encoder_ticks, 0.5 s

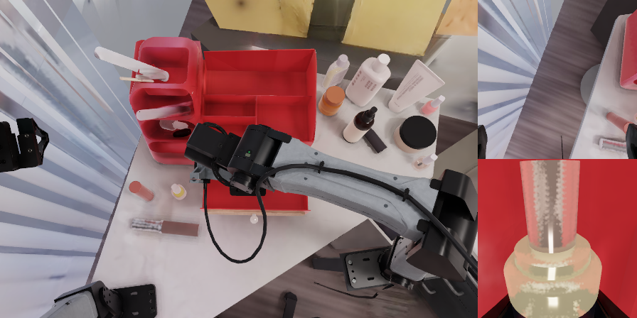R joints 57 106 90 -67 14 -25, 235 -19 118, 26 -4 -97, 95 -14 26, 46. L joints 12 78 97 -83 6 12, 280 350 296, 46 -1 -89, -3 -100 0, 98. Camera 57 23 798, 28 -4 -96, -14 -99 0
2699,3256,3067,1284,2207,1764,46,2185,2930,3155,1105,2116,2185,98

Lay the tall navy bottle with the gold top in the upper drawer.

2700,3261,3065,1282,2213,1768,59,2185,2930,3155,1105,2116,2185,98
